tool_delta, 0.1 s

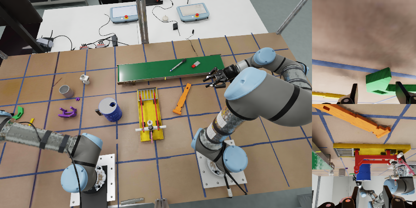R 282 802 505, -88 43 -22, 24 -1 -97, 38. L -1004 1000 369, 60 71 37, -52 -1 85, 57. Camera 1019, -2 91 42, 100 2 0

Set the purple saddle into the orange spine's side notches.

R500500500500500500499 L500500500500500500460
